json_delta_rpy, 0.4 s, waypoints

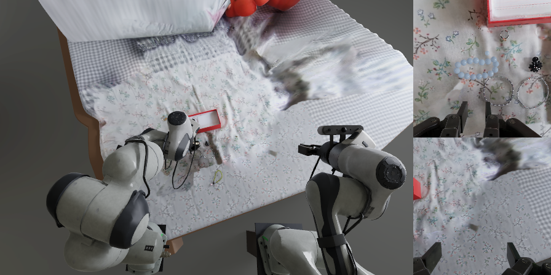R 346 -352 393, 47 0 -88, 4 -100 2, 88. L 402 132 87, -7 -6 -100, 19 -98 5, 27. Camera 75 49 1190, 35 -1 -94, 2 -100 2

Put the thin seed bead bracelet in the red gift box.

{"left": {"position": {"x": 0.6, "y": -13.7, "z": -61.5}, "rotation": {"roll": 0.0, "pitch": 1.6, "yaw": 0.8}}}
